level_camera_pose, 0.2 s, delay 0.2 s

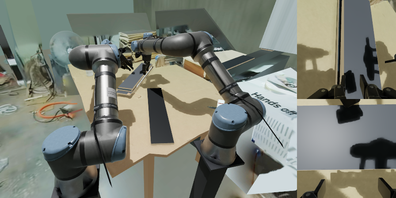R -23 519 1267, -6 100 1, 27 1 96, 88. L -154 494 1299, 55 77 33, 83 -50 -24, 29. Camera 584, 0 53 85, 100 0 0
R494630567494600501527501596088 L462623575555577533583450476029

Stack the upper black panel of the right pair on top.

R498613566494600501527500596087 L457606576555577533583450476078
